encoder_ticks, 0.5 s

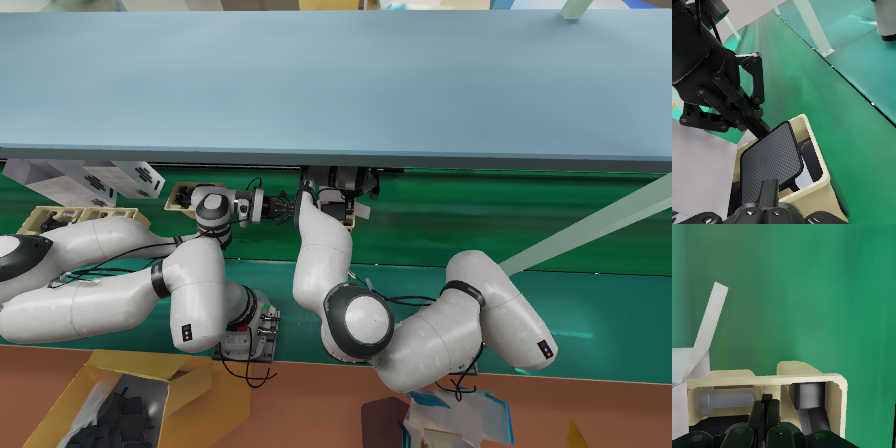R joints -63 -79 89 -126 79 88 80, 370 -9 124, -15 0 -99, -99 -1 15, 7. L joints -72 -69 110 -163 4 149 142, 342 169 163, 6 -95 -29, -86 10 -50, 0. Camera -100 -1 923, 46 4 -89, 5 -100 -2
1330,1154,3057,611,2948,3044,2959,7,1228,1259,3295,195,2092,3742,3658,0

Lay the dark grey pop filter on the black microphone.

1303,1144,3073,631,2960,3055,2961,0,1228,1259,3295,195,2092,3742,3658,0
